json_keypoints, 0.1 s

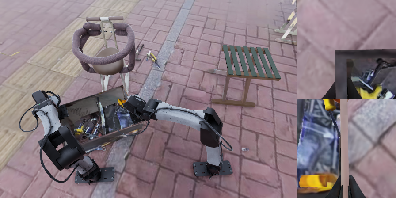R 272 76 169, 50 21 -84, 42 -90 3, 6. L 293 498 155, 41 17 -90, 33 -94 -2, 7. Camera -200 42 978, 57 -3 -82, -5 -100 0
{"right": {"points": [211.2, 50.4, 269.1, 266.0, 87.5, 168.2, 277.1, 63.8, 168.9]}, "left": {"points": [243.8, 477.7, 262.4, 297.3, 484.9, 154.3, 288.4, 510.2, 155.0]}}

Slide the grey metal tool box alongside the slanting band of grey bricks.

{"right": {"points": [220.7, 31.5, 294.5, 283.3, 65.5, 197.4, 290.9, 47.1, 197.9]}, "left": {"points": [254.5, 456.6, 277.7, 316.0, 459.8, 174.3, 310.7, 479.0, 173.6]}}
